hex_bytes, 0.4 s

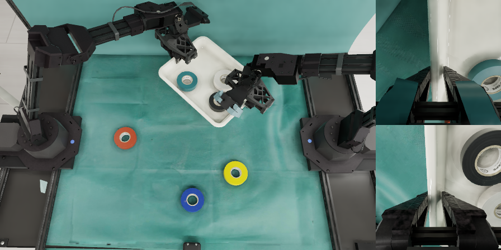R 187 777 399, 2 100 0, -70 1 71, 16. L -36 773 567, 0 100 0, 71 -1 -71, 15. Camera 888, 0 92 38, 100 -1 0

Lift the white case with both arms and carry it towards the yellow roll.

99B76B7FB800800800FFF662889801800800800FFF
